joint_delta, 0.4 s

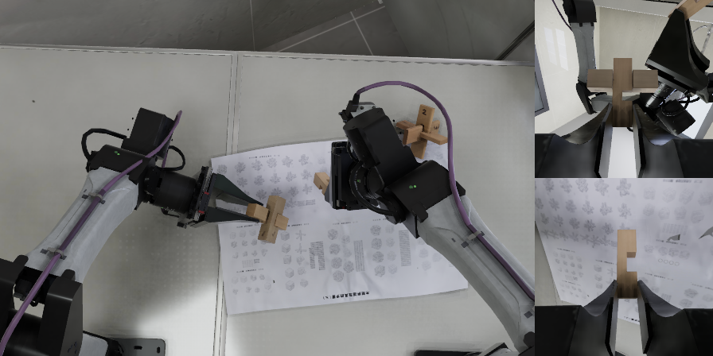R joints 34 99 72 -39 -10 29, 284 -63 94, 24 37 -90, 16 -93 -34, 19. L joints -15 100 58 -47 72 -96, 240 70 167, -23 -92 -31, 97 -21 -9, 19. Camera 146 42 1028, 17 1 -99, 4 -100 0

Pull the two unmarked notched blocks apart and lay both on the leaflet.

R588410324745749524481 L502499503521498490481
